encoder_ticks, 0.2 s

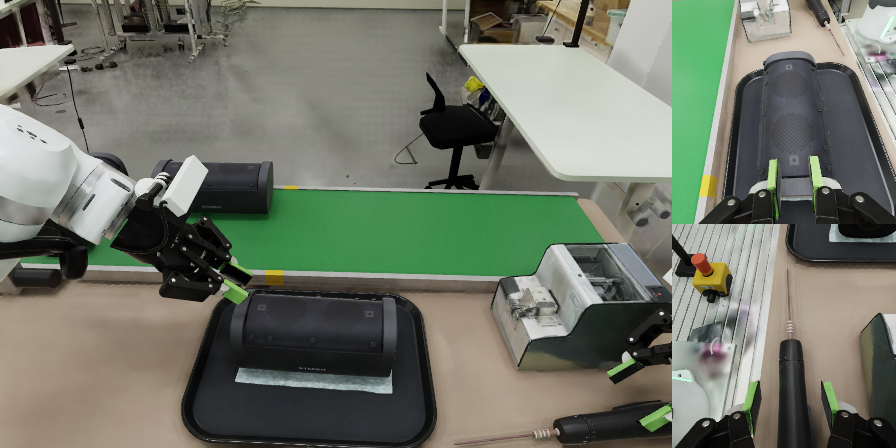R joints 3 -42 -29 -169 20 112 -118, 241 -370 81, -10 64 -76, 99 8 -7, 60. L joints -18 -20 1 -150 -66 126 123, 369 123 144, -6 -77 -64, -100 8 0, 30. Camera -51 -4 576, 79 -1 -62, 0 -100 1
2083,1573,1722,122,2271,3317,703,60,1840,1818,2059,345,1293,3478,3443,30

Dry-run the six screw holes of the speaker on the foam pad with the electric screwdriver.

2082,1575,1724,122,2272,3317,702,60,1839,1817,2060,344,1293,3478,3443,30
